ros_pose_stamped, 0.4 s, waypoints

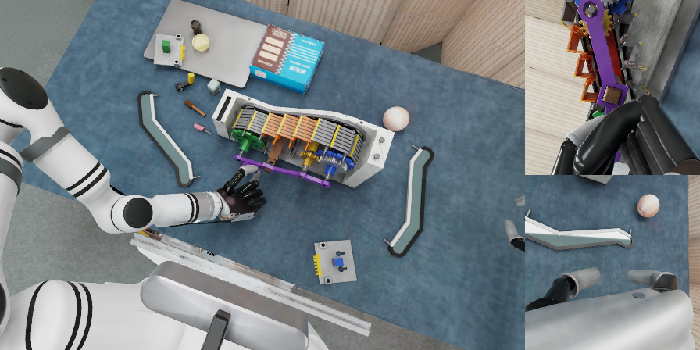R 349 -408 218, 43 40 -81, 88 -1 47, 29, tips 3 97 123, -8 124 146, -14 81 85, -30 80 74, -46 82 66. L 312 67 79, 99 -13 1, -3 -31 -95, 8, tips 6 100 114, 27 110 140, 22 86 74, 40 82 70, 57 84 62. Camera 138 -5 751, 24 8 -97, 33 -94 1
right_pose: {position: {x: 0.3488, y: -0.4077, z: 0.2181}, orientation: {x: 0.641, y: 0.702, z: 0.308, w: 0.028}}
right_gripper: {position: 0.0291}
right_thumb: {thumb_x: 0.0028, thumb_y: 0.0974, thumb_z: 0.1227}
right_index: {index_x: -0.0075, index_y: 0.1244, index_z: 0.1459}
right_middle: {middle_x: -0.0136, middle_y: 0.0808, middle_z: 0.0854}
right_ring: {ring_x: -0.0298, ring_y: 0.0804, ring_z: 0.0742}
right_little: {little_x: -0.0464, little_y: 0.0819, little_z: 0.0663}
left_pose: {position: {x: 0.3115, y: 0.0667, z: 0.0791}, orientation: {x: -0.540, y: 0.451, z: -0.601, w: 0.378}}
left_gripper: {position: 0.0082}
left_thumb: {thumb_x: 0.0063, thumb_y: 0.1003, thumb_z: 0.1143}
left_index: {index_x: 0.0270, index_y: 0.1098, index_z: 0.1400}
left_middle: {middle_x: 0.0216, middle_y: 0.0860, middle_z: 0.0736}
left_ring: {ring_x: 0.0404, ring_y: 0.0817, ring_z: 0.0697}
left_little: {little_x: 0.0568, little_y: 0.0839, little_z: 0.0616}

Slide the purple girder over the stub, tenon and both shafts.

right_pose: {position: {x: 0.3490, y: -0.4076, z: 0.2183}, orientation: {x: 0.641, y: 0.702, z: 0.308, w: 0.028}}
right_gripper: {position: 0.0337}
right_thumb: {thumb_x: 0.0029, thumb_y: 0.0979, thumb_z: 0.1218}
right_index: {index_x: -0.0075, index_y: 0.1239, index_z: 0.1457}
right_little: {little_x: -0.0465, little_y: 0.0818, little_z: 0.0665}
left_pose: {position: {x: 0.3177, y: 0.0666, z: 0.0791}, orientation: {x: -0.540, y: 0.451, z: -0.601, w: 0.379}}
left_gripper: {position: 0.0000}
left_thumb: {thumb_x: 0.0063, thumb_y: 0.1002, thumb_z: 0.1146}
left_little: {little_x: 0.0568, little_y: 0.0839, little_z: 0.0617}
